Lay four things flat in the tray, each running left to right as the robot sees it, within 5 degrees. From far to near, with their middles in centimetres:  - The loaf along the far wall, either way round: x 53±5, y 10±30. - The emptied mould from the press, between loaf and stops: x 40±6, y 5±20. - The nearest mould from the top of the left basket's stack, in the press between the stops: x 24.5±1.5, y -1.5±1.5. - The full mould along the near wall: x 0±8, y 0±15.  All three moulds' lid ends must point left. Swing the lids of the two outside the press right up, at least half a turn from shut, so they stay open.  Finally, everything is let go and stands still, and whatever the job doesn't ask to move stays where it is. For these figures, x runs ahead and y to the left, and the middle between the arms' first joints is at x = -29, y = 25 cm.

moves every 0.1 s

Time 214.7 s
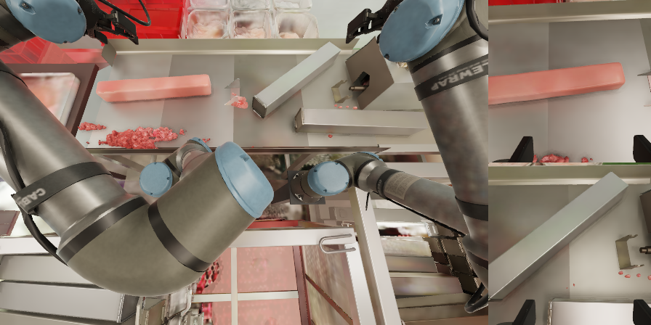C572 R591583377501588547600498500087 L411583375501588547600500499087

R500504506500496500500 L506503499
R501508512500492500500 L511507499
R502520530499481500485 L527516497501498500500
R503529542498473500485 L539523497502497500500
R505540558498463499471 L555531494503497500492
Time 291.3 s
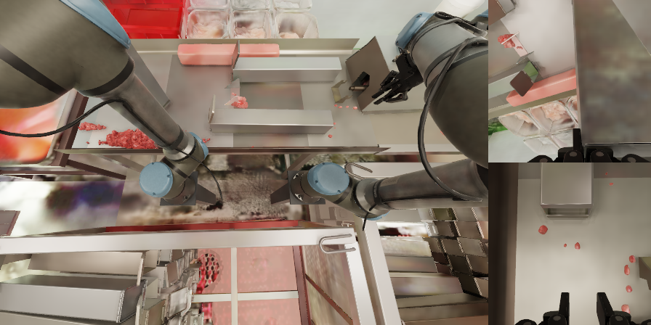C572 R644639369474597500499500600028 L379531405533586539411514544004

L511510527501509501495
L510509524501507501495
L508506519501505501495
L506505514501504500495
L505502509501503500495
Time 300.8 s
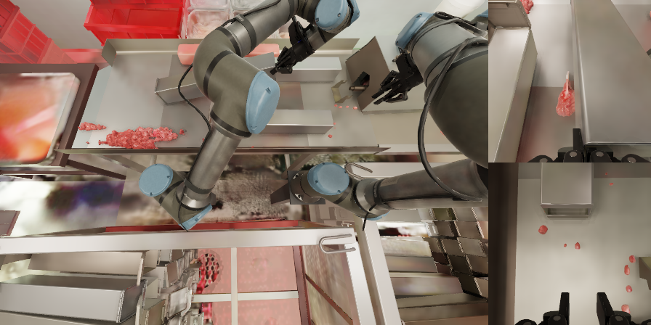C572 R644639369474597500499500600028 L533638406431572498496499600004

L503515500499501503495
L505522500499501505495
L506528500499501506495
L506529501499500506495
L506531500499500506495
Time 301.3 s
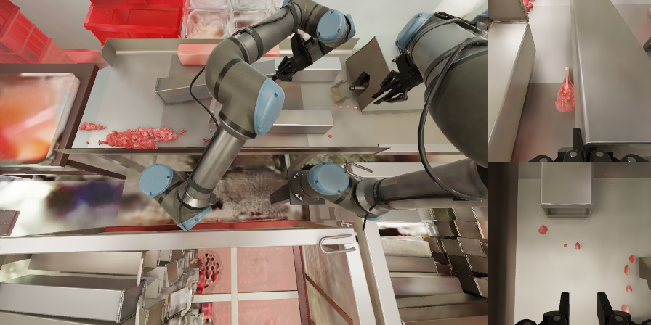C572 R644639369474597500499500600028 L535648406426567498497500600004

L507532501499500507495
L507532500500500507495
L507532500500500506495
L506530500500500506495
L506528500499500505495
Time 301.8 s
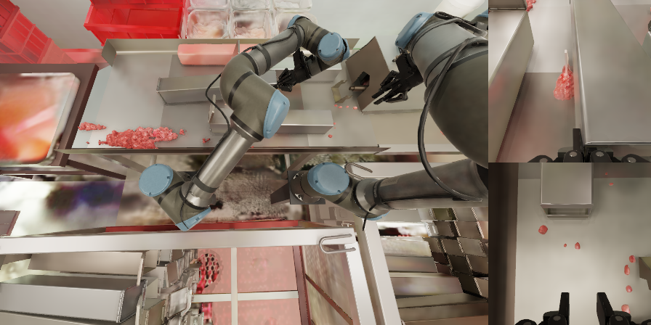C572 R644639369474597500499500600028 L538661406420560498497500600004

L504522500500500505495
L503519499500500504495
L502514500
L502511500
L501507500500500501495
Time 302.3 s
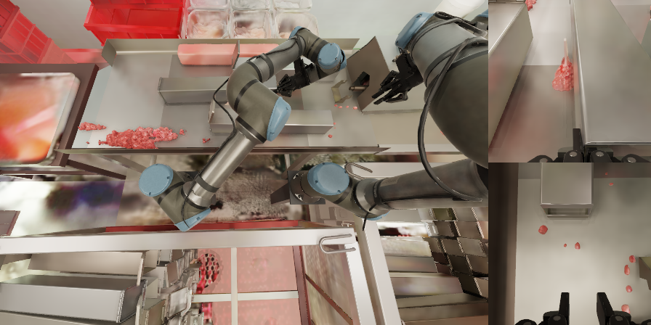C572 R644639369474597500499500600028 L540669406417555498497500600004

L500505500
L500502500
hold
hold
hold
L500501499499499500519
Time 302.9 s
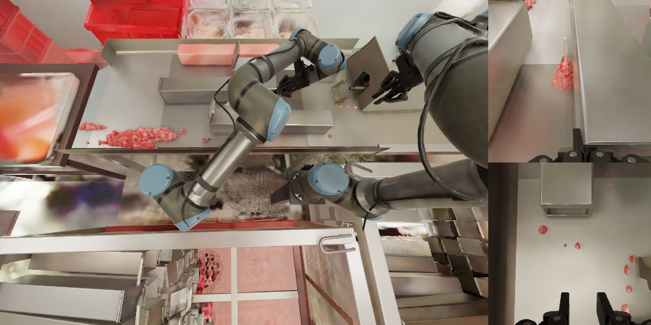C572 R644639369474597500499500600028 L540670406416555498497500600004

L500501499499499500519
L500501499500500500519
L499500500500500500509
L499500500
hold
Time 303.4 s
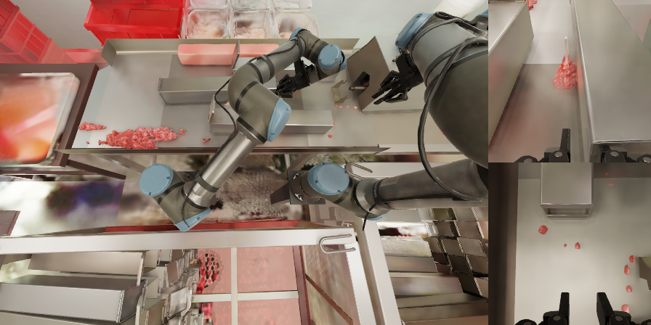C572 R644639369474597500499500600028 L540670406416555497497500600023

hold
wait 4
L500502501500500499500
L500503501500500497500
L503504500500500491500
L505504500501500487500
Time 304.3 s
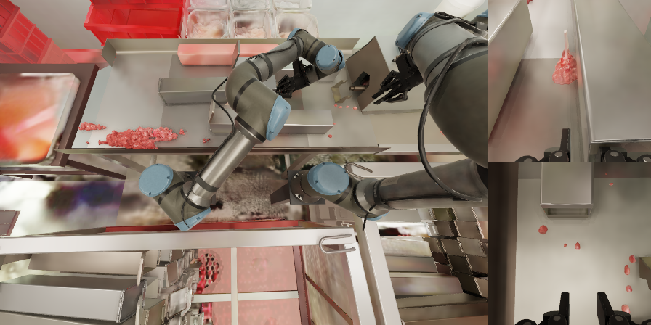C572 R644639369474597500499500600028 L540672406419558497497501600023

R494502503 L511503500501500482500
R489503505500500502500 L515501501501500481500
R472506512500500504500 L521496500501500478500
R461508517500500506500 L522493500501500478500
R443512524500499507500 L519481500501501480500
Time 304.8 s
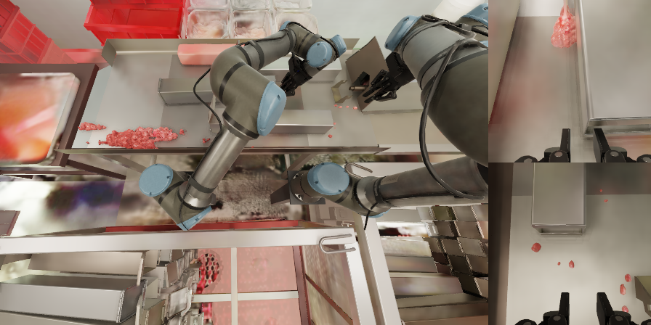C572 R634642374469595500499500600028 L547672406442582498497500600023

R437513527500499508500 L515471501500501482500
R430515529500499509500 L508460501500501485500
R430515529500500509500 L505457501500501486500
R430516528500500509500 L490461499501501488500
R430515528500499509500 L478468498501501489500
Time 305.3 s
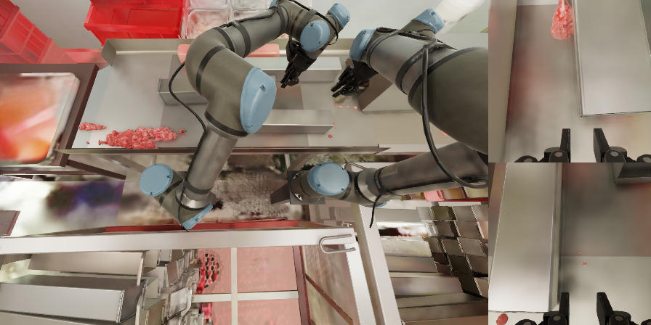C572 R603648386457590499498499600028 L548656406462593499498501600023

R430515529500499509500 L455481495501501491500
R430515529500499509500 L442488495500500493500
R430516529499500509500 L429495493500500494495
R430516528499499509500 L426496494500500494495
R433515527499499509500 L424498493501500494492
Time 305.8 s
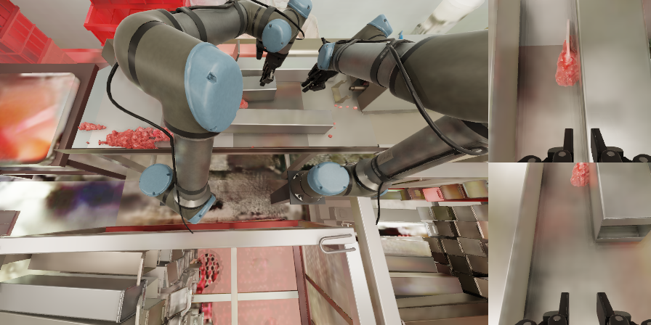C572 R572654399445583498496500600028 L520652403472596499499501600018

R437514525500499508500 L423498493501499495500
R453510519500500506500 L424498493501499495495
R467506514500500504500 L424498493500500495500
R486503506 L424498494500500494500
R494501503 L424498494500500494500
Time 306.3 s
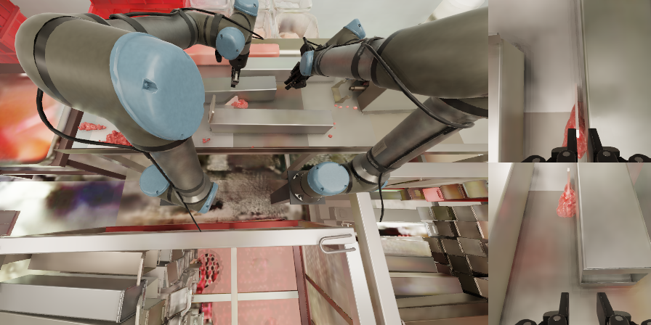C572 R555658406439579498496500600028 L488651400479598499498501600013

L423498494501499495500
L424498494501500495500
L423498493501500495494
L424498493500500494494
L423498493500499495491
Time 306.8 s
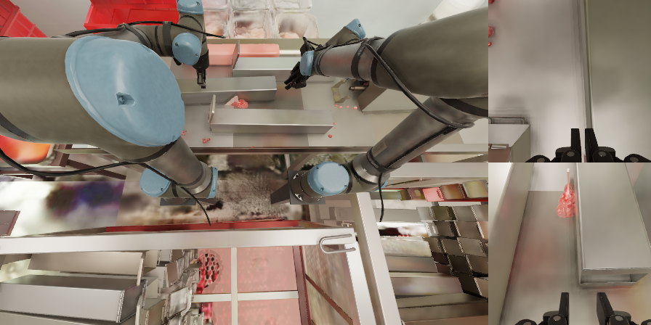C572 R555658406439579498496500600028 L449651396488599499497501600007

L424498494501499495500
L423499494501500495495
L424499494501500495500
L426499494500500495500
L430498494500500495500
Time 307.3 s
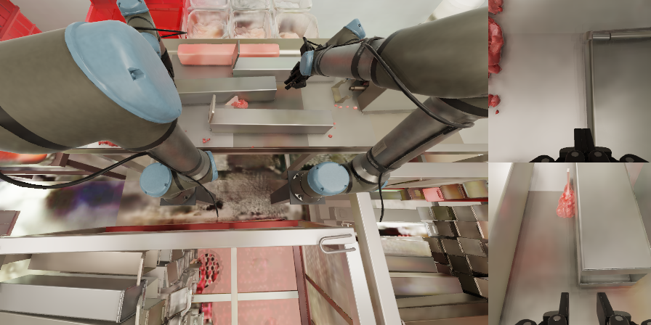C572 R555658406439579498496500600028 L415651393496600499497500600002

L448499496500500496500
L464498498
L485499500501500499490
L493499500
hold
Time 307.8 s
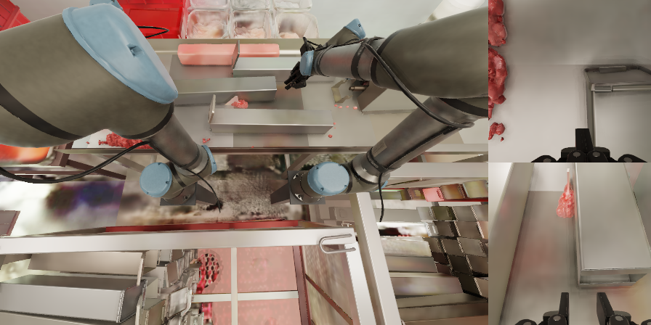C572 R555658406439579498496500600028 L403650392499600500497500600000

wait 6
R498503500 L500501500
R496505500 L500503499
R492511500 L500508496500499500500
R489515499 L499513494
R484522499500498500500 L498518492499498500500
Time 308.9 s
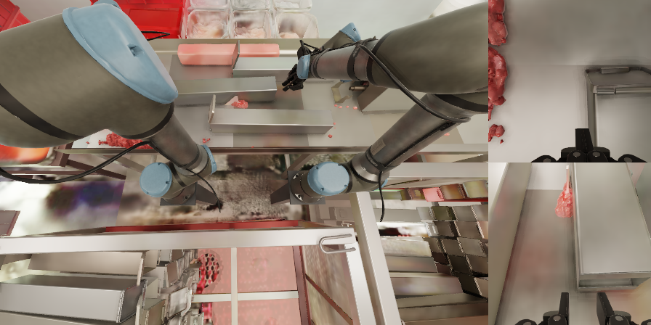C572 R552662406439579498496500600028 L403653391499600500496500600000

R482524499 L498520492
R481526500 L499522493
R482525500 L499521495500499500500
R484520500500499500500 L499521498
R487515499 L499521499
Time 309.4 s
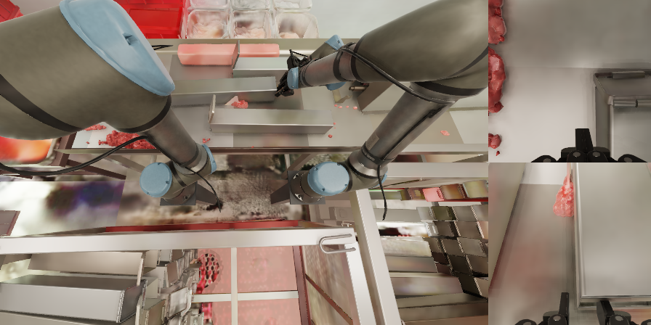C572 R544672406438579497494499600028 L402663389499600500495500600000

R490508499 L500518502
R492505499 L500515503
R495502499 L500509505
R497502499 L500506505
R499501499 L500502505
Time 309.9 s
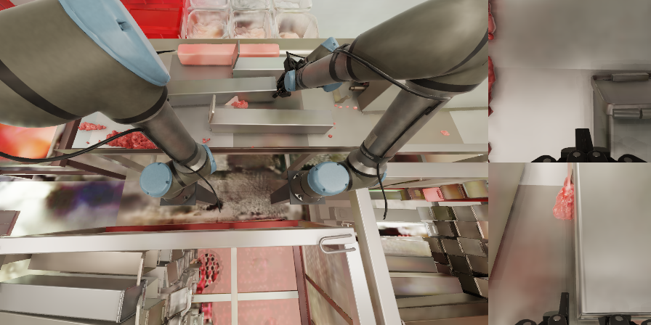C572 R542674406438579496493499600028 L402668390499600500494500600000

L500500504
R500501499500500500471 L500500502
R500501499500500500471
R500501499500500500472
R500500500500500500488
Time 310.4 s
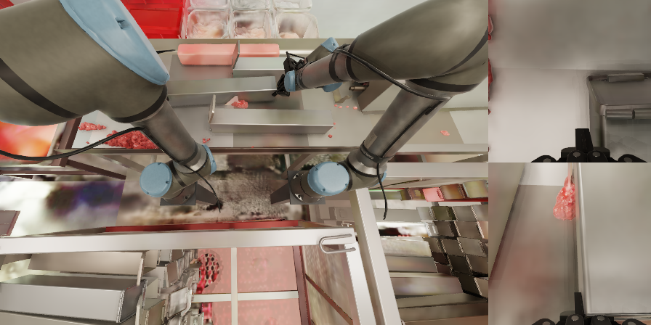C572 R541674406438579496493499600004 L402668391499600500494500600000

R500500500500500500495
R500500500500500499495
R500501500500500499495
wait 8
R500500499 L500499502
R500499499 L500499503
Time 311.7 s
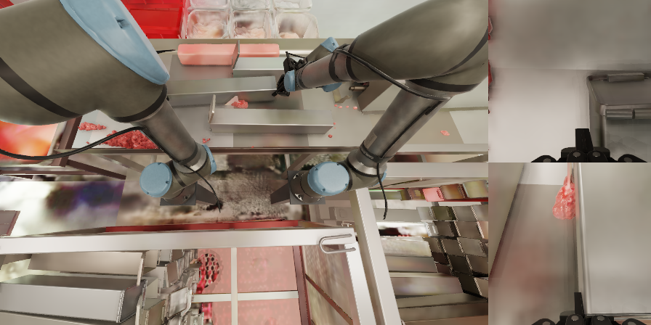C572 R541674406439579497493499600005 L402668391499600500494500600000

R501497498 L501499506
R501495499499501499495 L501499507500501500500
R501492499499502499495 L501499510500502500500
R501491500500503499495 L501499511500503500500
R501489500501503499495 L501499513
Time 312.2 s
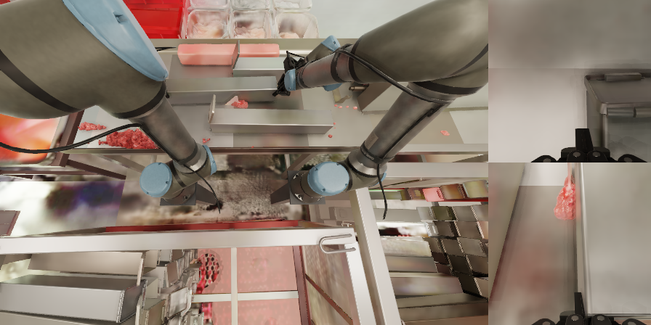C572 R542672405440580497496501600005 L402667395499600500497500600000

R501489500 L501498513500503500500
R504490501500502499495 L505498511
R507491501 L509499508
R514493502 L516500504
R519494502 L520500502
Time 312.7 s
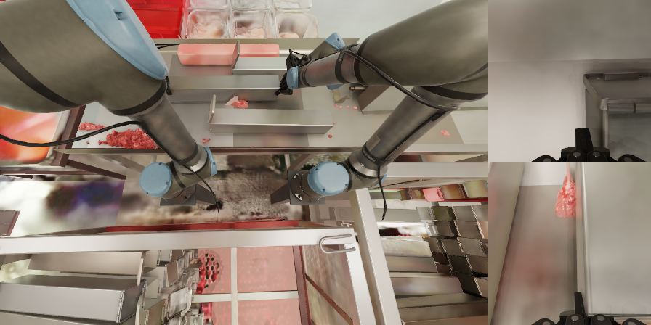C572 R546670405441581497498502600005 L406667399499600500499500600000

R523496502 L523500500
R523496502 L524500499
R523496503 L524500499
R523496503501501500495 L524500499
R523496503 L524500499
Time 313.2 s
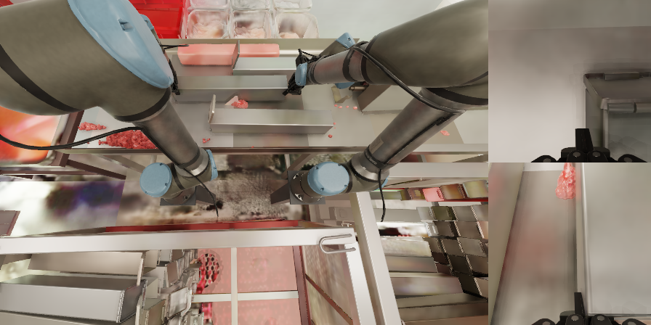C572 R555670405441581497498502600005 L416667399499600500499500600000

R523496502 L524500499
R523496502 L524500499
R523496502 L523500499
R523496503 L523500499
R524496503 L524500499
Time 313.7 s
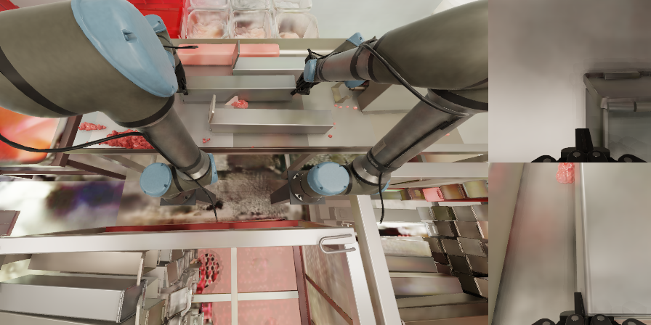C572 R567670405441581498499502600005 L427667399499600500499500600000

R524497502501500499495 L524500499
R524498502 L524500499
R523498502 L523500499
R524497502 L524500500
R524497502 L523500500
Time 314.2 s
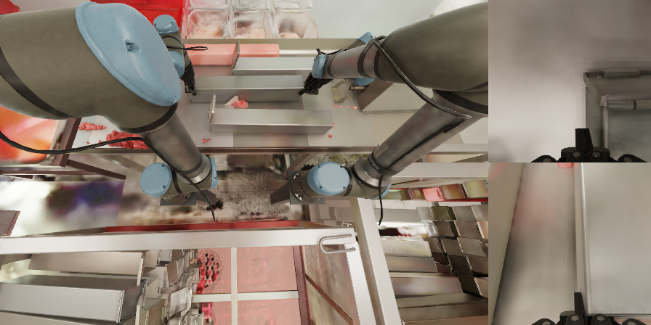C572 R576670405442582498499502600005 L437667399499600500499500600000

R524497502 L524500500
R524498502 L523501500
R524498502 L524501500
R524498502 L523500500
R524498502 L523500500
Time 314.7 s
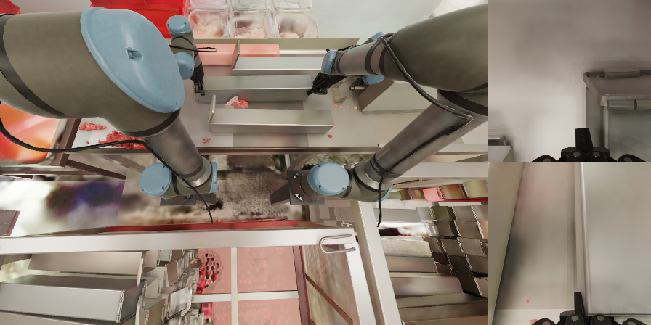C572 R588669405442582498499502600005 L449667399499600500499500600000

R524498502 L523500500
R524498502 L524501500
R524497502 L524500500
R524498502501500499495 L523500500
R524498502 L523500500
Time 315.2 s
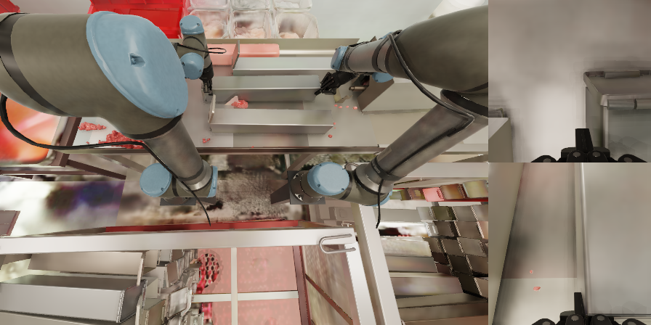C572 R597669405442582498499502600005 L458667399499600500499500600000

R524498502 L523500500
R525498502 L524500499
R524498502 L524500499
R524498502 L523501499
R524498502 L523501500
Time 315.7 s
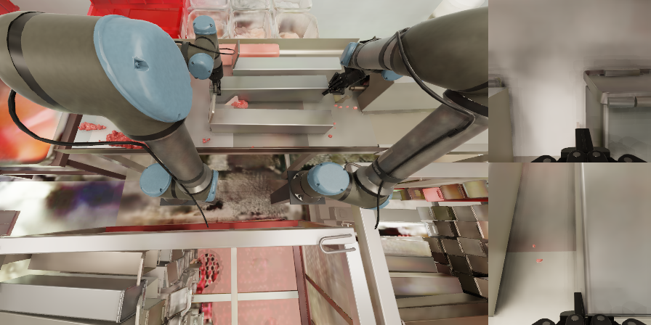C572 R609670405443582498499502600005 L470667399499600500499500600000

R524498502501500499495 L519500500
R524498502501500498495 L516500500
R523499502501500496495 L509500500
R523500502501500495495 L505500500
R522501502501500494495
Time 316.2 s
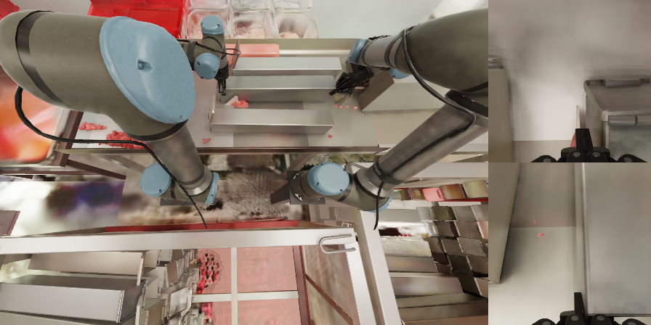C572 R618670405446584498499502600005 L475667400499600500499500600000

R522501502501500494495 L499500499
R522501503501500494495 L494500500
R522501503501500494495 L489500501
R519502503501500495495 L489500512500501497500
R515503502501500496495 L493501522500501495500
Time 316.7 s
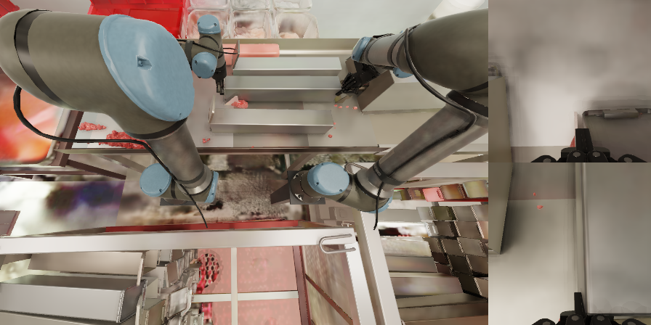C572 R627671405454589498499502600004 L473667400500600500499500600000

R509503502 L498501532500500493500
R506503502 L500502533500499493500
R503502503 L500501526500500495500
R502501502 L500501518500500496500
R502500502 L499500507
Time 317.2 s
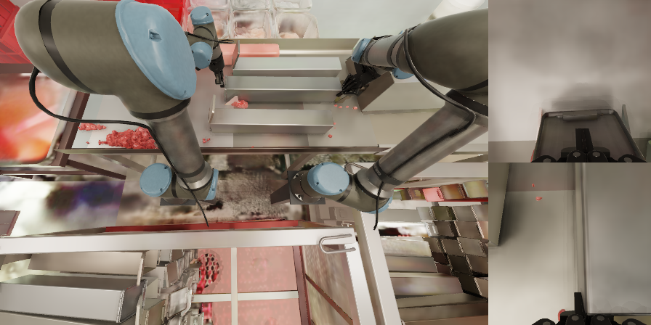C572 R629673405455589498499502600004 L473667413509600500500500600000

R502499502 L499500504
R501499502
R501498502
R501498502
R501498502
R501498502
R501498502
R501498502
R501499501
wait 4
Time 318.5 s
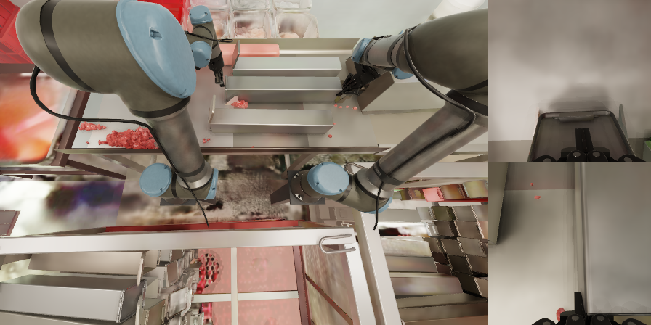C572 R629673406455589499499501600004 L473667414510599500499500600000

R500499500500500500518
R500499500500500500518
R500499500500500500517
R499500500500500501506
hold
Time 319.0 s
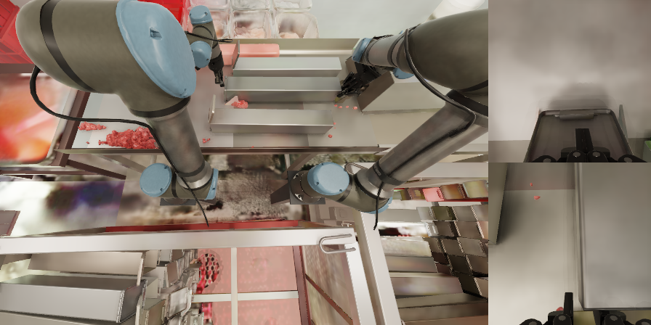C572 R629673406455589499499500600021 L473667414510599500499500600000

hold
R499502499
R499502499
R499502499
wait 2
R502497500500500498500 L501500500
R504493500 L502500500
R510482500500500494500 L506500500
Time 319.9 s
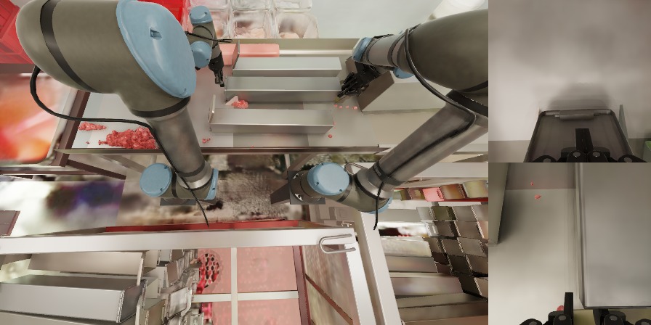C572 R630672406456590499499501600021 L473667414510599500499500600000

R514474500501500491500 L509499501
R511461497501503489506 L511499501
R505455494501505490506 L510499501
R491444486499511492520 L509500500
R482437482499514493514 L509500500
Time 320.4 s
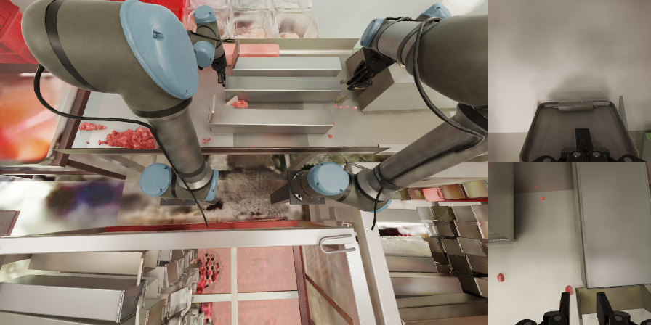C572 R631653403469595502507501600034 L476667414510600500499500600000

R474431478499517494527 L510500500
R473430478499517494515 L510499501
R472430477499518494528 L509499501
R471430476499519495516 L510499500
R473431478499518495527 L510500500
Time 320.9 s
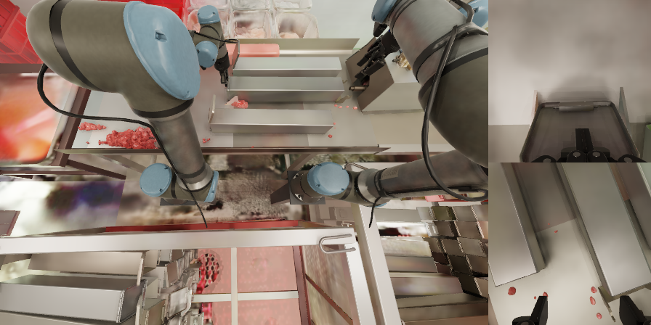C572 R619622392479598507535501594069 L480667414510600500499500600000

R474434479499517495515 L510500500
R481450485499512496517 L509500500
R486465489500509497506 L510499500
R495485495500504499505 L510499500
R498493497 L510499501
